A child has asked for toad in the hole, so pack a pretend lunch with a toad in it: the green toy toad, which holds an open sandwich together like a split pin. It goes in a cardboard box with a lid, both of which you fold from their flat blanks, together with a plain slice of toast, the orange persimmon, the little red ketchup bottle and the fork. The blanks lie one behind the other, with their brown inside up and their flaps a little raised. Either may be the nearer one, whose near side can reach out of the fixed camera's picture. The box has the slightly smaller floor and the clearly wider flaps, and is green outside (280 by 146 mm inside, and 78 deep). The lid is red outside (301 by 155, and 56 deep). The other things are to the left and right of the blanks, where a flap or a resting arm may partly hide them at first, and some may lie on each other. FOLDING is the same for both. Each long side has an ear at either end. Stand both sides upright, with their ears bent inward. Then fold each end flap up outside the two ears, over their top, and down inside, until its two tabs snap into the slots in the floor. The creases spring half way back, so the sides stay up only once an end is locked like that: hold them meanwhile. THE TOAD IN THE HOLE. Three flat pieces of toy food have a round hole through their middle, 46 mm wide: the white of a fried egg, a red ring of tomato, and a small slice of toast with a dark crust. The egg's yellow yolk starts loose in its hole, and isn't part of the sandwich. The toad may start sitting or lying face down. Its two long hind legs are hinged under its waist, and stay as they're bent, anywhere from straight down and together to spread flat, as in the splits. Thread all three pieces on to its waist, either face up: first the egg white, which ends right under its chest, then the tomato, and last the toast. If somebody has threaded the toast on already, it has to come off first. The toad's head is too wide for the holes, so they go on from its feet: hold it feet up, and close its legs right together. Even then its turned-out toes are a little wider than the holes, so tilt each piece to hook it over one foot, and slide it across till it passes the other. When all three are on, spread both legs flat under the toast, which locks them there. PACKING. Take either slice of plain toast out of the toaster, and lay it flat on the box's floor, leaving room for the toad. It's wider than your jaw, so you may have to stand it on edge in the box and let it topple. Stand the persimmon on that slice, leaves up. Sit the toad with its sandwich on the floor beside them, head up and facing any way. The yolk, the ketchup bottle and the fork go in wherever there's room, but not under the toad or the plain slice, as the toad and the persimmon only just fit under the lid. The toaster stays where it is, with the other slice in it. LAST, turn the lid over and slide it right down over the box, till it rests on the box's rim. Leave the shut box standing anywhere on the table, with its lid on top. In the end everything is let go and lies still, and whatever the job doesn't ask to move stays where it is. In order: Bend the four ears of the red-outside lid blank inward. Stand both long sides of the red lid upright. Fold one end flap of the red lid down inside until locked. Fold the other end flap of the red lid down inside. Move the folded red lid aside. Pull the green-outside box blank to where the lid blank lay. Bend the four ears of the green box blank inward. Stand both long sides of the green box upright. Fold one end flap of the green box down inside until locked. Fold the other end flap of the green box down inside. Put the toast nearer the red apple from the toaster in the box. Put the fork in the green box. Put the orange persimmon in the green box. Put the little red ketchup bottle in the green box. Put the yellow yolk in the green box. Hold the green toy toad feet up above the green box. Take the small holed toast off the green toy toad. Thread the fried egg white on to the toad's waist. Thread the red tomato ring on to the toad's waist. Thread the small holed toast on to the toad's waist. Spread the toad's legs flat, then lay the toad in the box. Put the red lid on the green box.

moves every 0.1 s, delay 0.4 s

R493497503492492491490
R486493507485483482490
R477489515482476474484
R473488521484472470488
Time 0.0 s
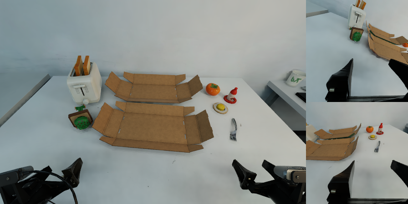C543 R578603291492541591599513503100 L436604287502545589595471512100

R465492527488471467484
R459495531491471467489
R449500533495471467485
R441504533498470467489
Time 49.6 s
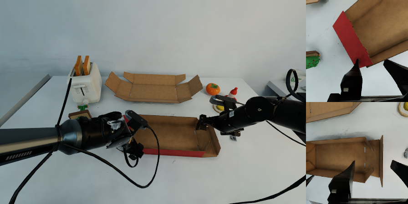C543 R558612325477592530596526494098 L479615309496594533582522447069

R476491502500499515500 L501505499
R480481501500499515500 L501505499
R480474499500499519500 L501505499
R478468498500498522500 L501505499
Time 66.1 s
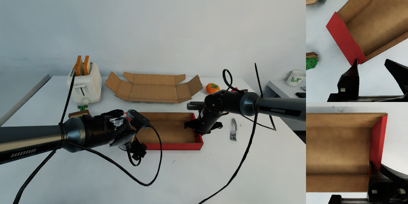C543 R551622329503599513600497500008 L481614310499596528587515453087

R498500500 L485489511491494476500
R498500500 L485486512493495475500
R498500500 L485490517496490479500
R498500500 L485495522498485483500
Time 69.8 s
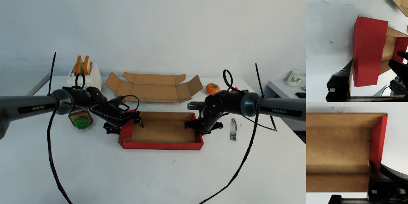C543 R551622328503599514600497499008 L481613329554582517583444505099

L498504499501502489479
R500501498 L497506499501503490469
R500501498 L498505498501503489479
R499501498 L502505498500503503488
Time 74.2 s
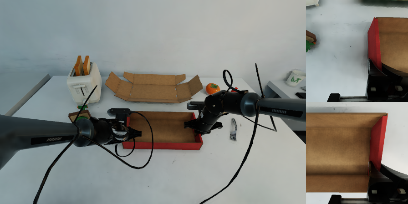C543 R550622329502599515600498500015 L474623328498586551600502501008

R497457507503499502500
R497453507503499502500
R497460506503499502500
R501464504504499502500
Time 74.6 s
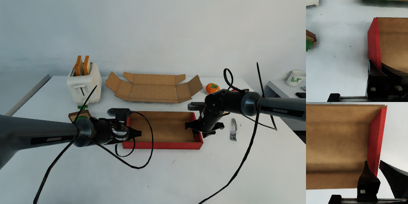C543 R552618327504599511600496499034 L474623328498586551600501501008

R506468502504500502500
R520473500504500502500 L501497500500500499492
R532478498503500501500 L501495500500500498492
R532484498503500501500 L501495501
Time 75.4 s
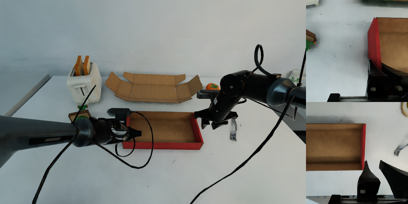C543 R559604326504599512600496500034 L474623327499586551600501501008

R515490498504499501500 L502467504502500497492
R510490498504499501500 L502460505502500497492
R510490498503500501500 L502456505503500496492
R510490498504500501500 L501457505503500496492
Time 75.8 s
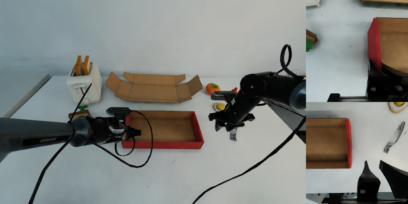C543 R570604323503599511600497500034 L474621327500586551600499501008

R510491499504500501500 L502460505503500496492
R507491501504499501500 L502471504502500497492
R506491502504499501500 L502476504
R505491503504500501500 L502478504
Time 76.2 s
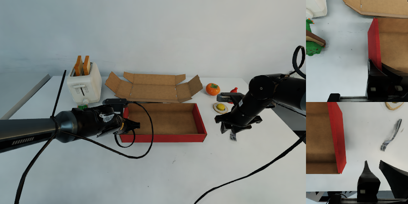C543 R574603320503599511600497500034 L473606328502585553600497502008

R505491503504500501500 L502478504502500498492
R505491503504500501500 L502479504503500497492
R504491503504500501500 L502482504503499498492
R503490504504500500500 L502484504502499498492
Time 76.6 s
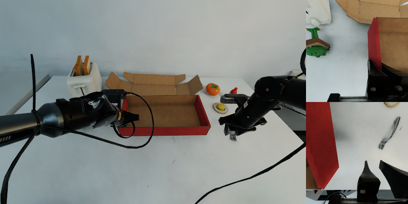C543 R576603318503599510600497500034 L473599329503585553600496501008

R503490504504500500500 L502485504
R503491504504500500500 L503486504502500498492
R503491504504500501500 L503486503502500497492
R503491504504500500500 L503487503502500497492
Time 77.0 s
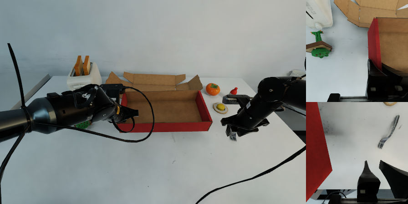C543 R577603318502599510600498500034 L473595329503584554600495502008

R503491504504500500500 L503490503502500498492
R502491505504500500500 L503492504
R501491505504500501500 L502494504
R501491505504500501500 L502494504502500498492
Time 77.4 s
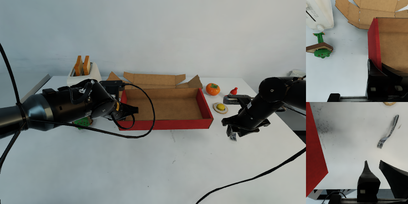C543 R577603317502599510600498500034 L473592329503584554600495502008

R502491505504500500500 L503495503502500498492
R501491505504500500500 L503495503502500498492
R501491505504500500500 L503495503502500498492
R501491505504500500500 L503495503502500498492
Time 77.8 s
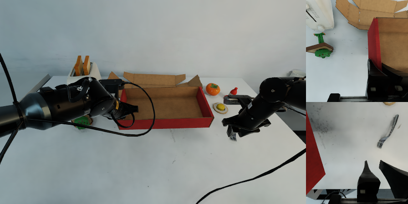C543 R577603317502599510600498500034 L473592329503584554600495502008

R501491505504500500500 L503495503502500498492
R501491506504500501500 L503495503502500498492
R501491506504500501500 L503495503
R501491505504500500500 L502495503
R501491505504500500500 L502496503
R501491506504500500500 L502497502
R500491506504500500500 L502498502
R500491505504500500500 L502498502
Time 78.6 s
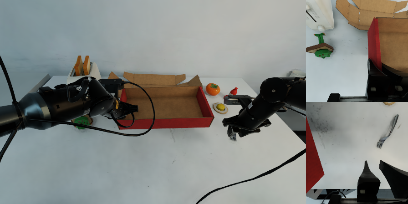C543 R578603317502599510600498500034 L473591329504584554600494502008

R500491506504500501500 L502498502
R500491506504500501500 L502498502
R500491505504500500500 L502498502
R501491505504500500500 L502498502
R501491506504500500500 L502498502
R500491506504500500500 L501499502
R500491505504500500500
R500491505504500501500
R500491506504500500500
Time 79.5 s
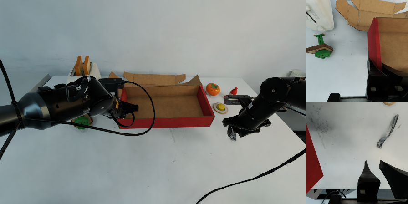C543 R578603317502599510600498500034 L474591330504583555600494502008

R500491505504500500500
R501491506504500500500 L499495524503500500492
R500491506504500500500 L497490549505499500492
R500491506504500501500 L496488567507500500492
R500491506504500501500 L495490572507501501492
R500491506504500500500 L495491572507501501492
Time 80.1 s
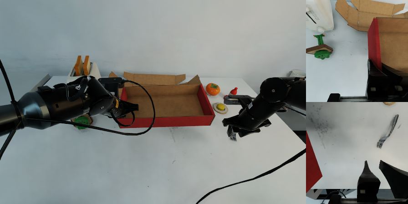C543 R578603317502599510600498500034 L474590331505583556600493502008

R501491505504500500500 L495491572507501502492
R501491506504500500500 L496491572507501502492
R500491506504500500500 L496491571507501501492
R500494530509489491500 L497495550504500501492
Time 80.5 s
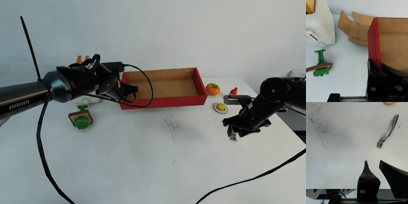C543 R578603317502599510600498500034 L472585355504577563600492503008

R500496555515479482500 L498501529
R492497577520470477500 L499505514499500502492
R484495586522465476500 L501506510499501502492
R469493585522463477500 L501505509500501501492
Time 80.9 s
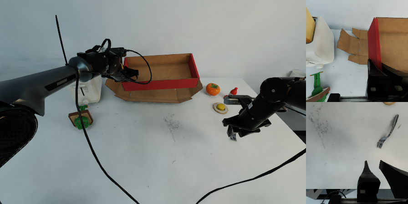C543 R578604318504599510600496502034 L470581379504570571600491502008

R458492583522461479500 L500505510
R444492577522460481500 L500504510500500501492
R435492571522459483500 L500504511
R424493561520458485500 L500504511500500501492
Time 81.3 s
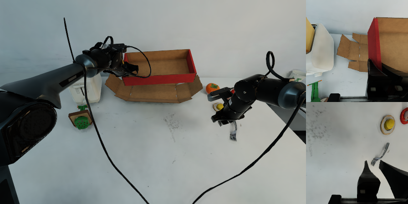C543 R574607339521593531589469533034 L470581383504570572600492502008

R416494554519458486500 L499504511
R410496542518458488500 L498505510500500501492
R407497534517459489500 L499505510
R405499522515460491500 L499505510500500501492
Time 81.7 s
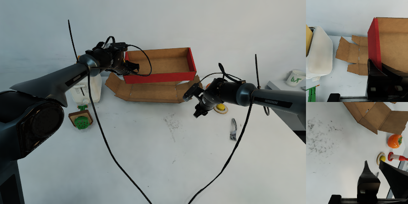C543 R555610359520581556559445559034 L470580387504568573600492502008

R403501514514460492500 L500504511
R432496508511472496500 L500505507
R461490506508484499500 L499505503
R483484507506494502500 L499506499
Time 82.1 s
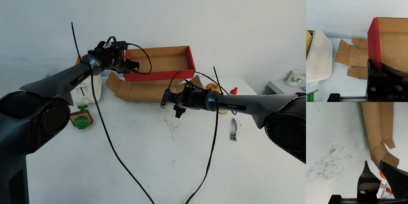C543 R524616369499569572516429569034 L470580392504566575600492502008

R492482509504498503500 L500506499
R493483508504499503500 L500506499
R493483507504499503500 L500506499
R494484507503499503500 L500506498
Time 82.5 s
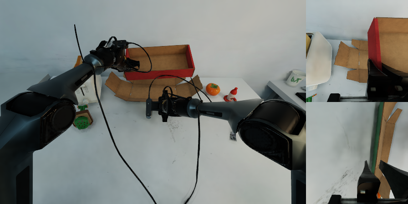C543 R512619368488566574499426567034 L470580393504566575600492502008

R494485507503499503500 L500506498
R494485507503499503500 L500506499
R494485507504499503500 L500506498
R494485507504499503500 L500506498
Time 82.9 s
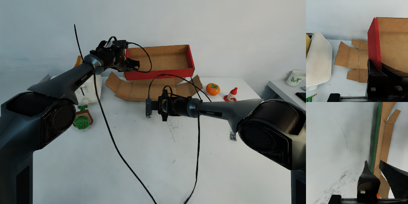C543 R512619369488566574500425567034 L470580393504566575600492502008

R494485507503499503500 L500506498
R494485506503499503500 L500506499
R494485506503499503500 L500506498
R494485506503499503500 L500505499
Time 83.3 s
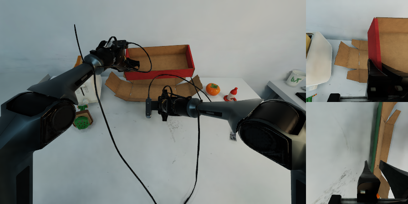C543 R512619369488566574499425566034 L470580393504566575600492502008

R494485506503499503500 L500505499
R494485507503499503500 L500505499
R494485507504500503500 L500505499
R494485507504500503500 L500505499
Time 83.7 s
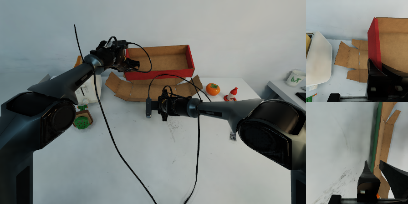C543 R512619369488566574499426567034 L470580393504566575600492502008

R493488514504500503500 L500505499
R491492521503500503500 L500505499
R492496526503500503500 L500505499
R496499527503500503500 L500504499
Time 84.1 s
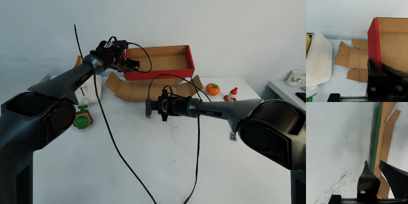C543 R512619369488566574499425567034 L470580393504566575600492502008

R499498523503500503500 L500505499
R498494520503500503500 L500504499
R496488514504499503492 L500504499
R494485511504499503492 L500504499
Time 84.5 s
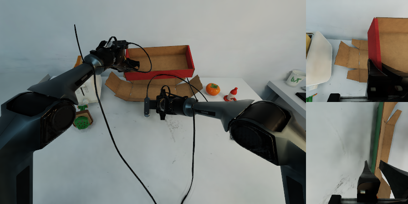C543 R511623374488566574500426567034 L470580393504566575600492502008

R494483509504499504485 L500504499
R495484509504499504485 L500504499
R495484508503499504487 L500504499
R495484508503499503490 L500503500
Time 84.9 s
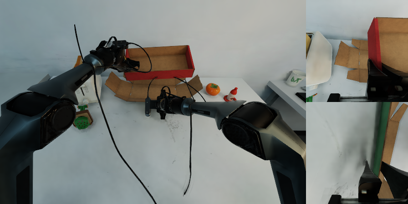C543 R511625376489567574499426567028 L470580393504566575600492502008

R495484508503499503492 L500502500
R496485507503499503494 L500502500
R496489505503499503495
R496495503
